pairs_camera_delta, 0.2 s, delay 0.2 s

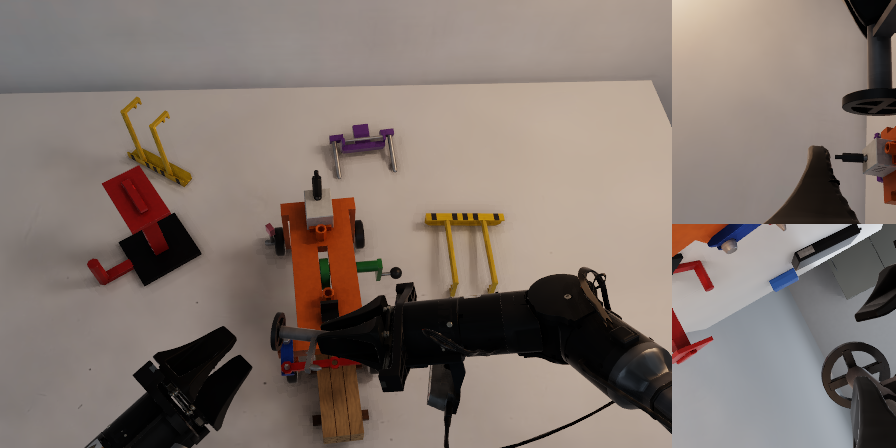R -3 117 620, -95 14 30, -20 48 -85, 12. L -106 132 611, 69 -62 38, 13 62 77, 55. Camera 813, 0 -54 -84

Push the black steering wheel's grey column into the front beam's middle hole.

R: position x=+0 y=+0 z=+0 grip=-12 | L: position x=+13 y=+7 z=-4 rotation rx=+2.0 ry=+1.0 rz=+6.4 grip=+1
